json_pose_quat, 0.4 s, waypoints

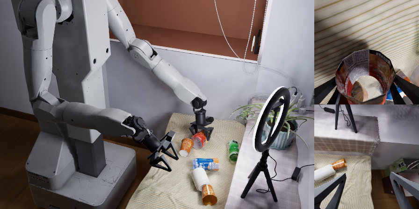R 605 -295 327, 81 -8 -59, 1 -99 15, 89. L 596 243 41, 22 -32 -92, 91 -27 31, 81. Base. Camera 933 -1278 1323, -31 77 -56, 93 37 0
{"right": {"position": [0.605, -0.295, 0.327], "rotation": [0.066, 0.890, 0.036, 0.451], "gripper": 0.089}, "left": {"position": [0.596, 0.243, 0.041], "rotation": [0.198, 0.796, 0.572, -0.003], "gripper": 0.081}, "base": [0.000, 0.000, 0.000]}

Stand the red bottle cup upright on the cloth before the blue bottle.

{"right": {"gripper": 0.090}, "left": {"position": [0.616, 0.257, 0.092], "rotation": [0.209, 0.811, 0.546, 0.031], "gripper": 0.076}}
